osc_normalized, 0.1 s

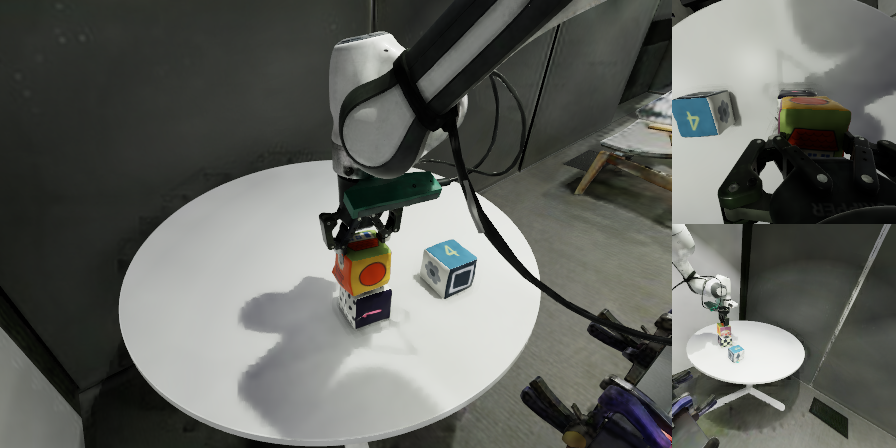R 579 228 152, -1 1 -100, 25 97 1, 68. Camera 197 529 549, 69 -45 -56, -57 -82 -5

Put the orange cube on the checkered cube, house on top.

[0.001, 0.002, -0.002, 0.000, 0.000, 0.000, 0.36]
